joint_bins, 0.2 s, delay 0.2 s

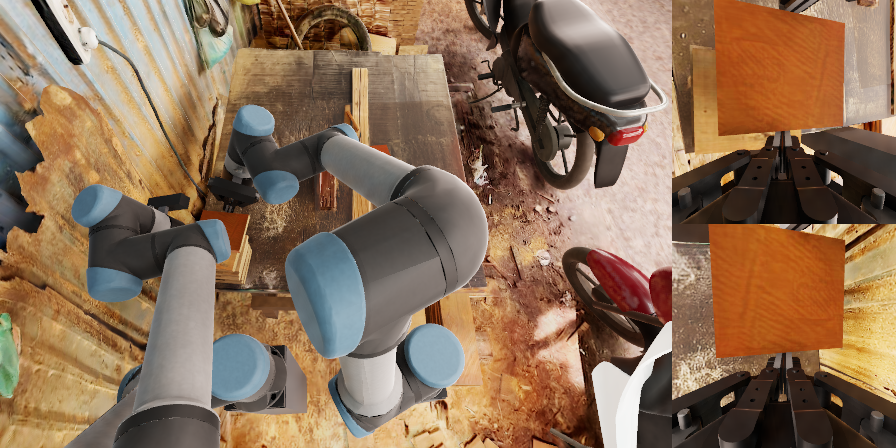R joints -155 -77 110 -127 -66 214, 390 250 158, -11 39 -91, 16 91 38, 1. L joints -167 -114 141 -117 -113 20, 264 286 161, 8 -38 -92, -14 -92 37, 1. Camera -100 9 947, 47 -3 -88, -5 -100 1

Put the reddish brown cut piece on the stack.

128 131 130 123 128 128 0 128 132 131 120 128 128 0
